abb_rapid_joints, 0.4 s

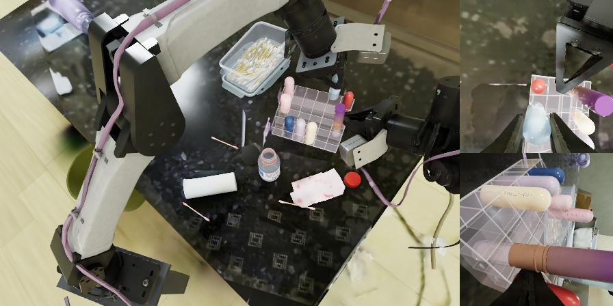R joints 18 117 48 38 -42 -110, 395 -64 67, 40 83 -39, 19 34 92, 0. L joints -32 141 139 -70 22 57, 428 -31 139, 4 -47 -88, -100 2 -5, 19. Camera 52 -1 554, 39 26 -88, 28 -95 -15
T_ROB_R: MoveAbsJ [18.2,116.7,47.7,37.6,-42.0,-110.4], vmax, fine, tool0;
T_ROB_R: g_MoveTo 0.0;
T_ROB_L: MoveAbsJ [-31.9,141.4,139.4,-70.4,22.2,56.5], vmax, fine, tool0;
T_ROB_L: g_MoveTo 19.4;

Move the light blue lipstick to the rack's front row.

T_ROB_R: MoveAbsJ [18.0,117.6,46.6,34.0,-40.0,-109.8], vmax, fine, tool0;
T_ROB_L: MoveAbsJ [-32.3,137.0,131.0,-68.8,23.9,58.2], vmax, fine, tool0;
T_ROB_L: g_MoveTo 6.1;
